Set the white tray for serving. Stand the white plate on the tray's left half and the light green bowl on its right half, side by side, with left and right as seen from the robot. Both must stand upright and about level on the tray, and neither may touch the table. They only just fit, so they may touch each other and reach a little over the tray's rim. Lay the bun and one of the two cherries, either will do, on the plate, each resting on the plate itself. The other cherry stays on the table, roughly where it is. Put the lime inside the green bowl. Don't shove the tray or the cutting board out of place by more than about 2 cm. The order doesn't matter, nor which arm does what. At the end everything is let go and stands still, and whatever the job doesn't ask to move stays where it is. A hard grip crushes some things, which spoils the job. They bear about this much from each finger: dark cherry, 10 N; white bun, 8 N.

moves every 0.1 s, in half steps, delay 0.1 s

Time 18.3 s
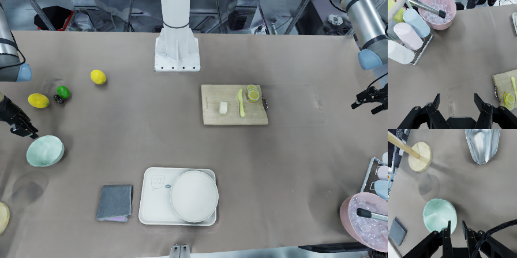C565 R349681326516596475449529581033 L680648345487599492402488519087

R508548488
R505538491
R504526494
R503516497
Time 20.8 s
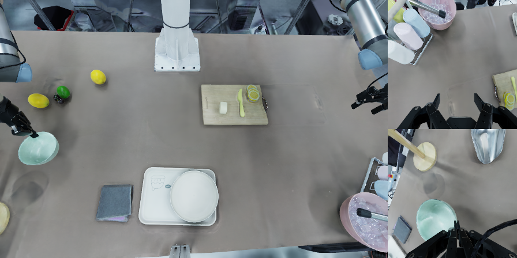C565 R353675323516596475449529581002 L680648345487599492402488519087

R514444496
R509464496
R505478498
R504488498
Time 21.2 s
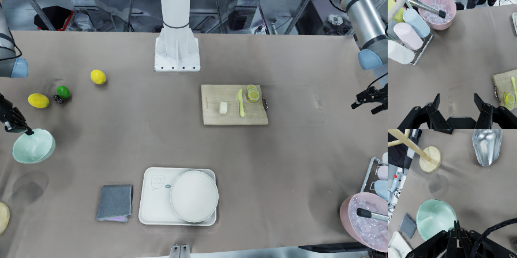C565 R355668323516596475449529581002 L680648345487599492402488519087

R504494498
R504498498
hold
hold
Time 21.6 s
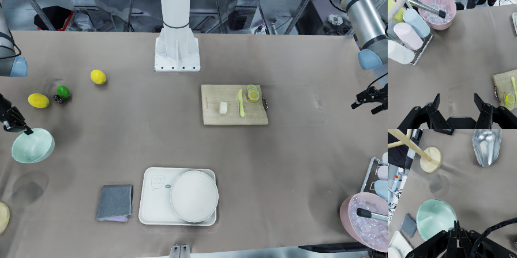C565 R355667323516596475449529581002 L680648345487599492402488519087

R513500494
R525500491
R558500479
R589500470
R632498453
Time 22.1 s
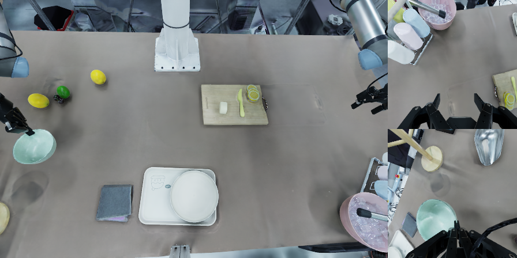C565 R358666321516596475449529581002 L680648345487599492402488519087

R665496443
R691496434
R707496429
R714498426
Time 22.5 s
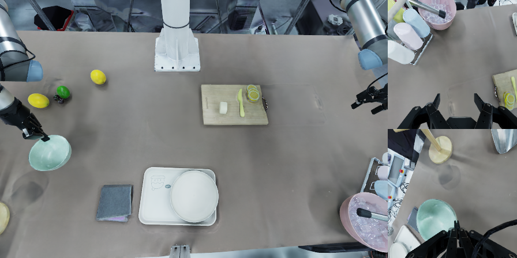C565 R376666315516596475449530581002 L680648345487599492402488519087

R719498426
R721498425
R722498425498502501498
R722498425
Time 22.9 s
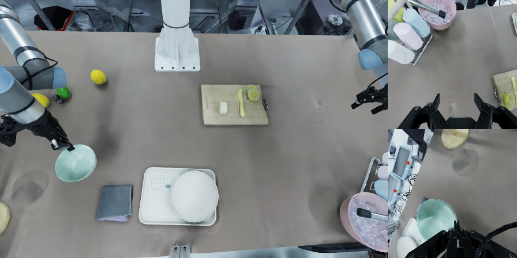C565 R402665305516596475449530581002 L680648345487599492402488519087

R722496425
R722496425
R721496425
R710500430
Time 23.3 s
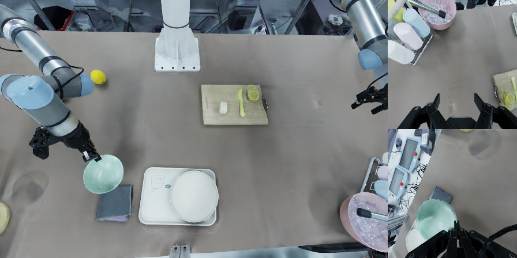C565 R428664296516595474449530581002 L680648345487599492402488519087

R698502433
R676512443
R657522449
R623546462
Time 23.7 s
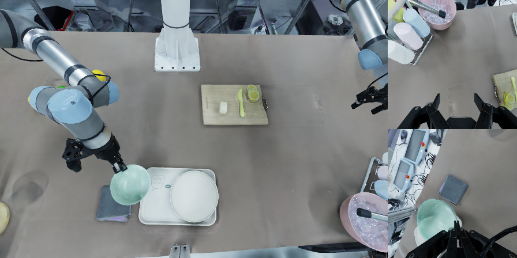C565 R452664287515595474450530581002 L680648345487599492402488519087

R594566470
R562586482
R537598490
R520598496
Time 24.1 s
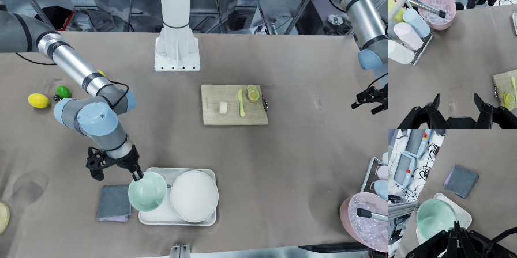C565 R464671283515595474450530581002 L680648345487599492402488519087

R511592500
R505578502
R503564503
R503550503
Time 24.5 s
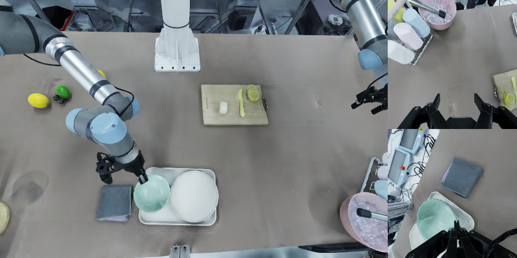C565 R466682283515595474450530581002 L680648345487599492402488519087

R503540503
R502528504
R502518504
R501512502500500500516
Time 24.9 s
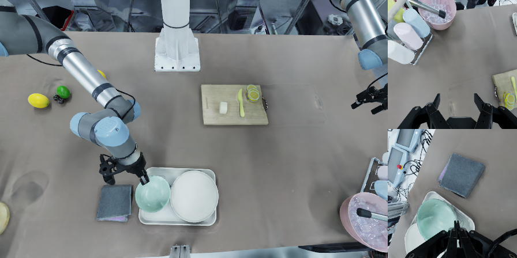C565 R466686283515595474450530581002 L680648345487599492402488519087

R501508502500500500516
R503506501500500500516
R503504501500500500516
R501504502500500500511
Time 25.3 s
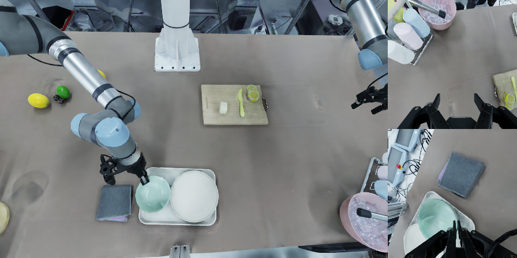C565 R466687283515595474450530581013 L680648345487599492402488519087

hold
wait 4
R497486503
R495472504
R489432514
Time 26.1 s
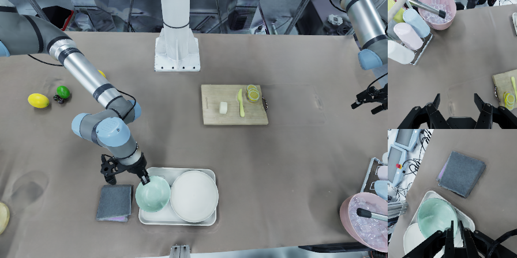C565 R466687283516595474450530581018 L680648345487599492402488519087

R479398522
R454374544503500501540
R430362565503500503540
R394384597506498504540
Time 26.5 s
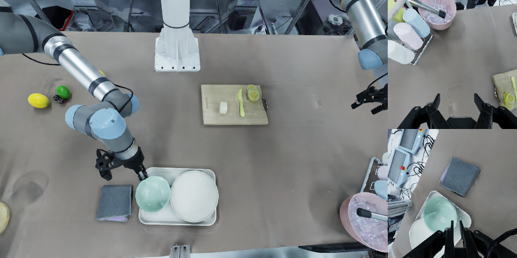C565 R465677286515595475449530581018 L680648345487599492402488519087

R366408622509498505540
R341436641510496507540
R327456654511496506540
R320468662512496508534
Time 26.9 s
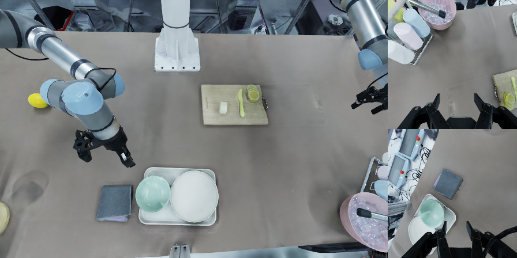C565 R450666299514596478448526581056 L680648345487599492402488519087

R314476664512496508530
R313480667512494508527
R313484667512494508517
R313488667512494508500
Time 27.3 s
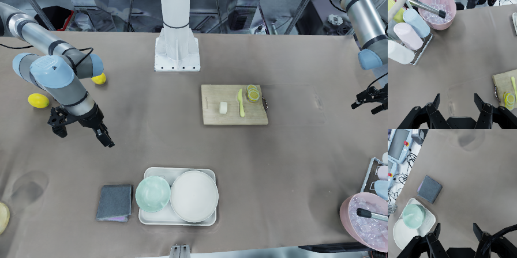C565 R429663319511598483446520581086 L680648345487599492402488519087

R313490667512494508500
R313494667510496509500
R314496669510496509500
R316500668510496509500
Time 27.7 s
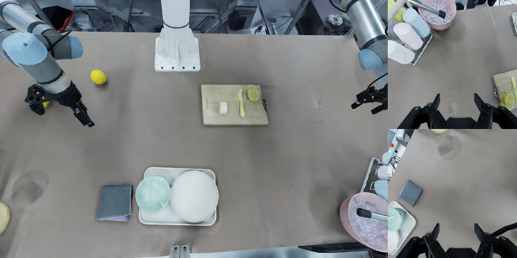C565 R406662339508599488443515581088 L680648345487599492402488519087

R318502669512494508500
R318504669512494508500
R318506669512494508500
R323510665512494508500
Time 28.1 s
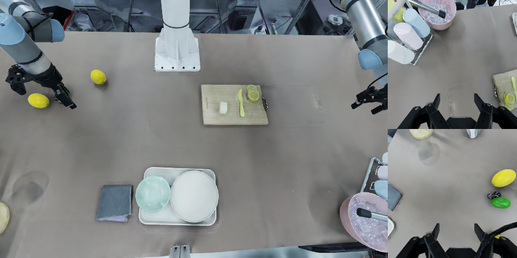C565 R384663359505600493441509580088 L680648345487599492402488519087

R326512661512494508500
R343516645510494507500
R357522632510496507500
R387532606507496506500
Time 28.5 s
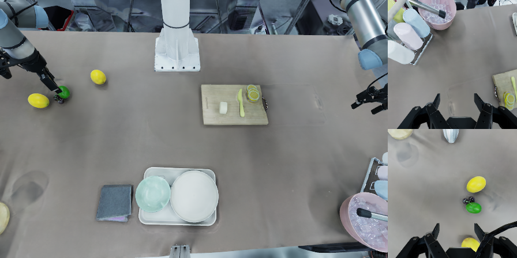C565 R363665378502600497439503579088 L680648345487599492402488519087

R410542583504498505500
R439544555
R461542535
R478532519
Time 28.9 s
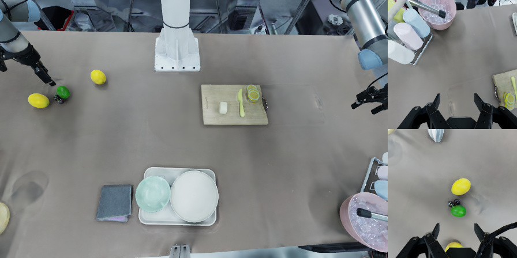C565 R352669389500600500438500578088 L680648345487599492402488519087

R487520510
R493512503
R495506502
R496504502
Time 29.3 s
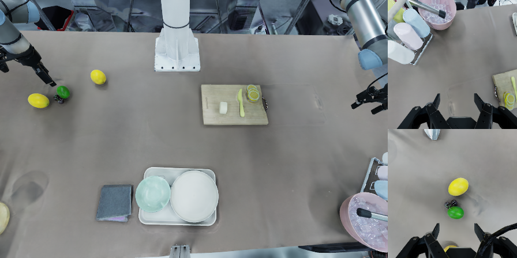C565 R350672390500600500438500578088 L680648345487599492402488519087

hold
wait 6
R500512500
R500526500
R502564499
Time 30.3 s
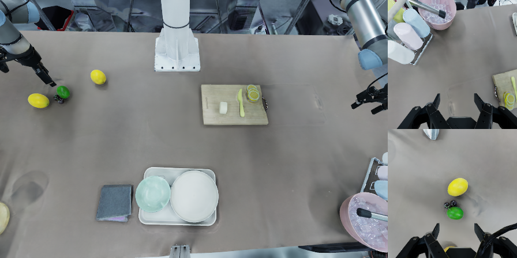C565 R350673390499600500438500579088 L680648345487599492402488519087

R503596497
R503616497
R504624498
R504614498
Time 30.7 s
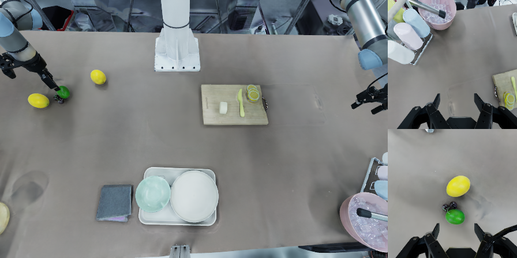C565 R349682390499600500438500579088 L680648345487599492402488519087

R504600500
R504578500
R504560498
R504540498
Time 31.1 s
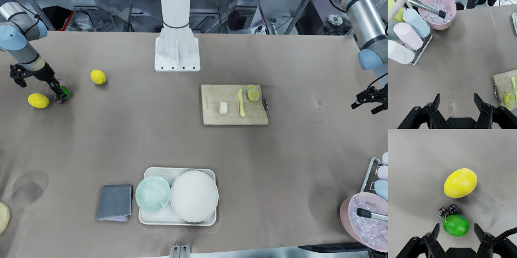C565 R349695390499600500438500579088 L680648345487599492402488519087

R505524498
R505514498
R505506498
R504504498
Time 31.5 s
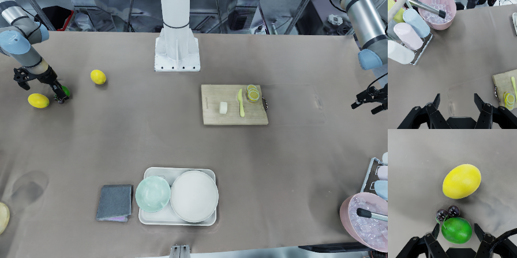C565 R349698390499600500438500579088 L680648345487599492402488519087

R504502498
R504500498
hold
hold
hold
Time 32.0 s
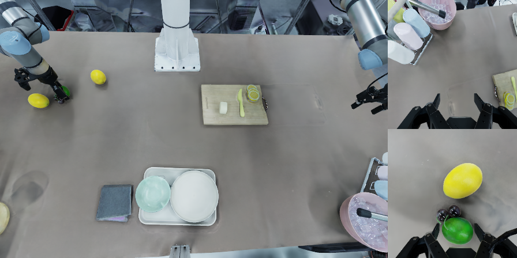C565 R350699390499600500438500579088 L680648345487599492402488519087

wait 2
R501500502500500500460
R501500502500500500460
R501500502500500500460
hold
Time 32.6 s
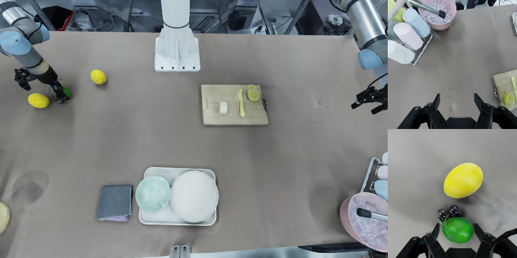C565 R350699390500600500438500579085 L680648345487599492402488519087

R498500501500500500460
R498500501502500499460
R498488501502500499460
R498474501500500500460
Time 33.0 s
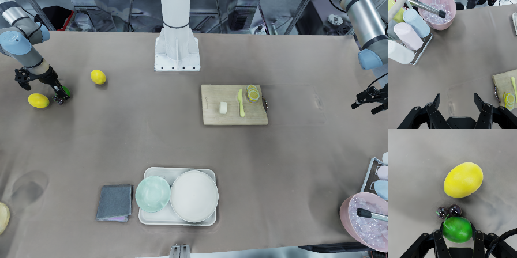C565 R350699390500600500438500578064 L680648345487599492402488519087

R497440499500500500460
R497408499
R502374495
R507350490
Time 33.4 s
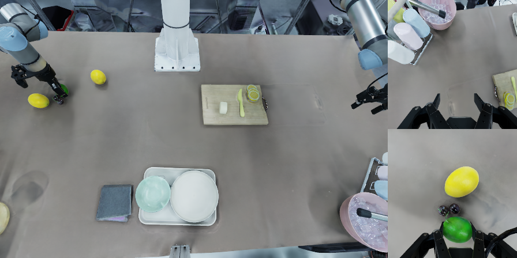C565 R350693390500600500438500578064 L680648345487599492402488519087

R531352471498494501490
R551362452495490504490
R587390418492480506490
R618416390490474507490
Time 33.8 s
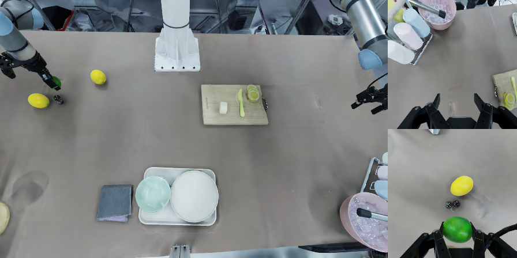C565 R353676387499600499437500577064 L680648345487599492402488519087

R641438368489468509490
R656452353487466510490
R664460345485464511490
R667464344485464511490
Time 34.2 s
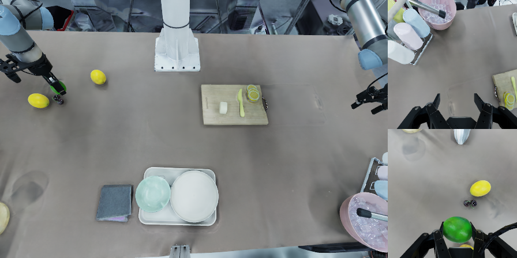C565 R368668373496600495428501569064 L680648345487599492402488519087

R668468341485464511490
R668470341485462511490
R670472340485462511490
R669474339485462511490
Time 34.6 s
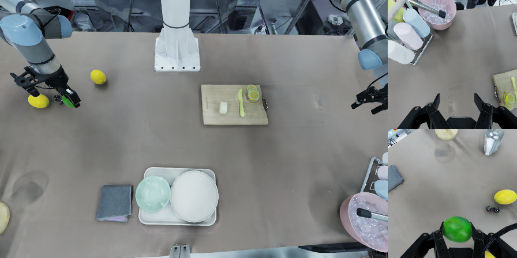C565 R388665354493599488418501557064 L680648345487599492402488519087

R669478339485464511490
R671480338484464509490
R671484338484464507490
R671486338482464508490
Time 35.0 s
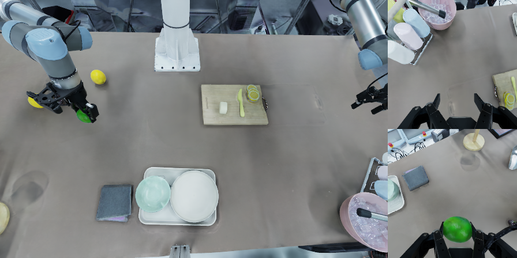C565 R409662335491598481410501543064 L680648345487599492402488519087

R671490338481464506490
R673492337481462506490
R674494339482462504490
R674498339482462504490
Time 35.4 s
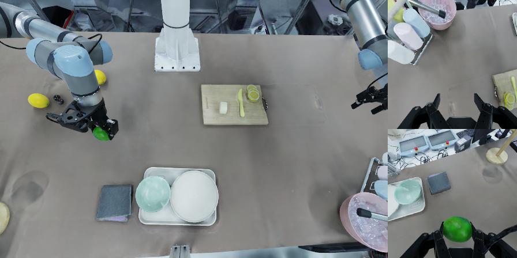C565 R429662316492596472404501529064 L680648345487599492402488519087

R675498341482462504490
R674500339482464504490
R667504344482464504490
R660510347482464504490
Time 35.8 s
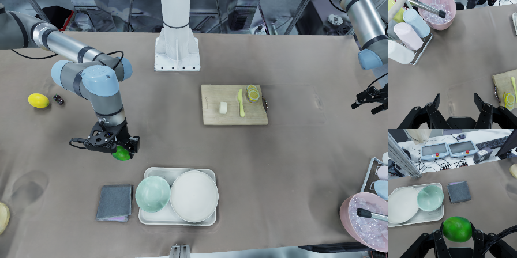C565 R450662297496593465401501514064 L680648345487599492402488519087

R641528362484468503490
R622546375486472502490
R592578396490480502490
R566606417494488501490
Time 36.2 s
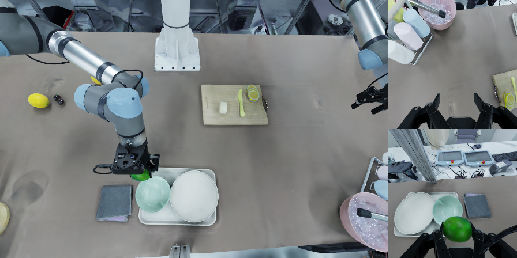C565 R467666280500591458400500500064 L680648345487599492402488519087

R543620438496494502490
R525624452
R514616463
R510606472
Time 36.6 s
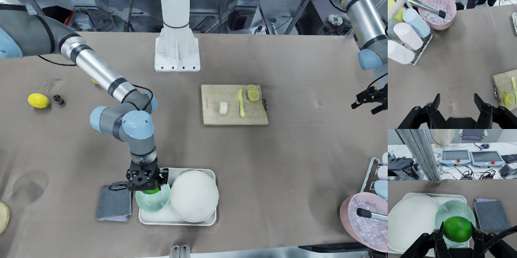C565 R473679272501590457400500497064 L680648345487599492402488519087

R507588477
R505570482
R505554487
R504540489
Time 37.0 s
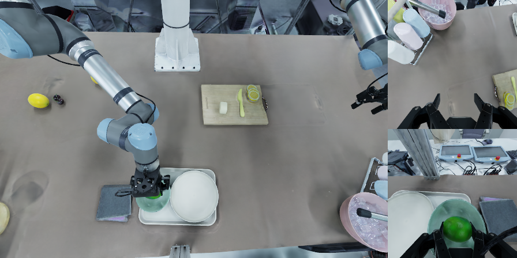C565 R473691269501590456400499497064 L680648345487599492402488519087

R506526493
R505514496
R505506498499498498515
R504504500499498498515
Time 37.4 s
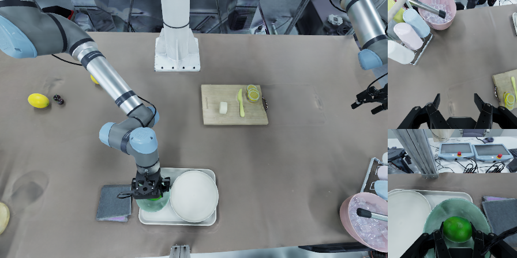C565 R473695268501590456400499497064 L680648345487599492402488519087

R503504501500498500515
R503504501500500500515
R501504502500500500515
hold
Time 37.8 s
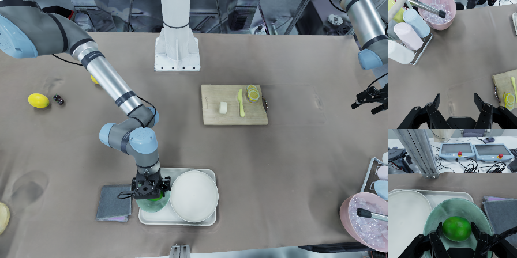C565 R474695268502590456400500496078 L680648345487599492402488519087

hold
hold
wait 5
R502486504 L489502505498500501464
R501472506 L475502509497498499464
